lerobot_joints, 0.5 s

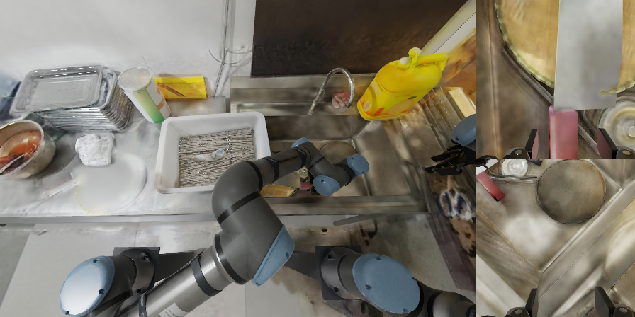R joints -125 -94 -117 -57 100 -80, 340 -699 131, 12 12 -99, 71 -71 0, 57. L joints -147 -159 -51 -69 100 216, 359 -355 -153, 7 22 -97, 99 -9 6, 60. Camera 80 -8 757, 42 0 -91, -1 -100 -1
{"right_j1.pos": -124.6, "right_j2.pos": -93.9, "right_j3.pos": -117.3, "right_j4.pos": -57.0, "right_j5.pos": 99.6, "right_j6.pos": -79.5, "right_grip.pos": 65, "left_j1.pos": -147.2, "left_j2.pos": -159.3, "left_j3.pos": -50.7, "left_j4.pos": -68.5, "left_j5.pos": 100.2, "left_j6.pos": 216.3, "left_grip.pos": 68}

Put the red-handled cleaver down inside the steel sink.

{"right_j1.pos": -124.6, "right_j2.pos": -93.9, "right_j3.pos": -117.3, "right_j4.pos": -57.0, "right_j5.pos": 99.6, "right_j6.pos": -79.5, "right_grip.pos": 66, "left_j1.pos": -144.2, "left_j2.pos": -147.5, "left_j3.pos": -55.6, "left_j4.pos": -73.9, "left_j5.pos": 97.7, "left_j6.pos": 215.1, "left_grip.pos": 68}
